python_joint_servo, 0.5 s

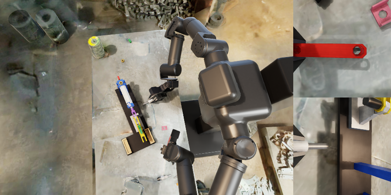R joints -21 -65 76 -132 -73 14 -54, 284 -154 30, 59 18 -79, 30 -95 1, 18. L joints 94 124 47 -140 3 58 -38, 234 201 27, 0 -1 -100, -88 47 0, 18. Camera 364 209 1220, -4 -31 -95, -99 12 0
right.servo_j([-0.375, -1.136, 1.328, -2.296, -1.276, 0.236, -0.939])
right.gripper.move(0.018)
left.servo_j([1.635, 2.164, 0.817, -2.449, 0.047, 1.008, -0.661])
left.gripper.move(0.018)

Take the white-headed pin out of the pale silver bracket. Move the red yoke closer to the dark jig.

right.servo_j([-0.368, -1.122, 1.334, -2.269, -1.262, 0.227, -0.928])
right.gripper.move(0.000)
left.servo_j([1.659, 2.177, 0.821, -2.423, 0.049, 0.999, -0.644])
left.gripper.move(0.000)
